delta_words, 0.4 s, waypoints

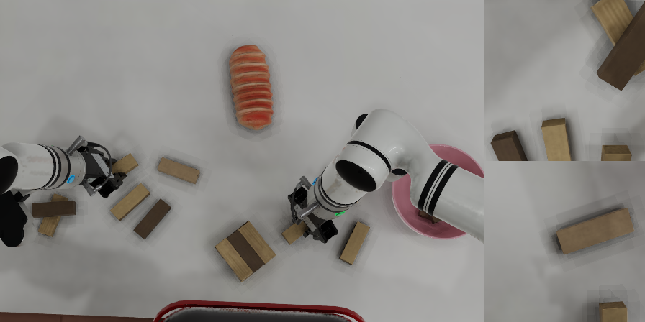R 98 1027 162, -14 99 -10, 61 1 -80, 21. L -204 1018 247, 28 94 20, -58 0 82, 21. Camera 1061, 0 97 25, 100 0 0

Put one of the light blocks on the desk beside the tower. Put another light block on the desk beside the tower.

R down 15 near 1 tipaway 0 open 15 L right 117 up 3 near 16 cw 1 close 21
